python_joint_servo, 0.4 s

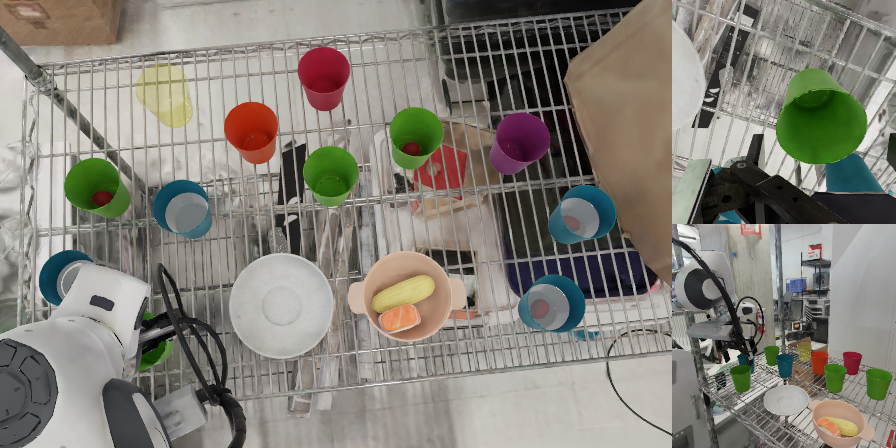R joints 21 35 0 -116 -2 162 1, 600 235 105, 17 7 -98, -37 93 0, 89. Camera 531 -2 855, 25 -2 -97, -8 -100 0
arm.servo_j([0.366, 0.604, 0.005, -2.026, -0.027, 2.820, 0.018])
arm.gripper.move(0.089)

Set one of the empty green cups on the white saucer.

arm.servo_j([0.369, 0.705, 0.001, -1.977, -0.029, 2.871, 0.020])
